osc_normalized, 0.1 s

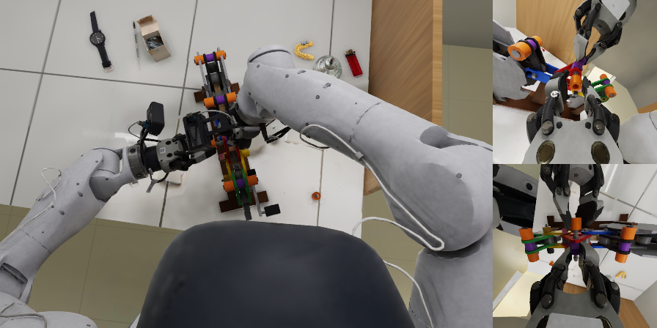R 405 74 229, -14 32 -94, 94 35 -2, 12. L 388 120 202, 35 -94 2, -81 -30 50, 23. Camera 177 14 1030, 21 2 -98, 11 -99 0

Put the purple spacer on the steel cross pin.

[0.000, 0.000, 0.000, 0.000, 0.000, 0.000, 1.00, 0.000, 0.000, 0.000, 0.000, 0.000, 0.000, 1.00]
